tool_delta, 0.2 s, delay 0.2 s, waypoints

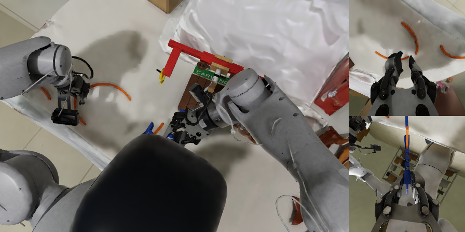R -15 993 178, -75 61 -26, 62 50 -61, 16. L -282 1147 336, 10 99 -7, -99 11 13, 14. Camera 1221, 0 97 23, 100 0 0

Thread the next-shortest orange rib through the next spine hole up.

R500500500500501499484 L495533510488493496501
